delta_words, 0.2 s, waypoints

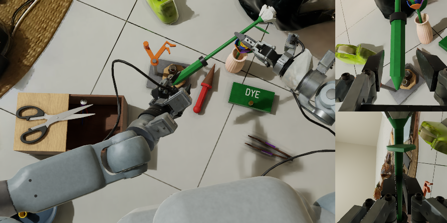R 183 1125 392, -76 19 62, 28 96 4, 9. L 41 1139 275, 43 58 70, 61 39 -69, 41. Camera 1435, 0 99 17, 100 0 0

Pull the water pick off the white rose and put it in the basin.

R left 1 tipaway 0 close 9 L right 5 down 9 away 9 tipaway 0 open 1
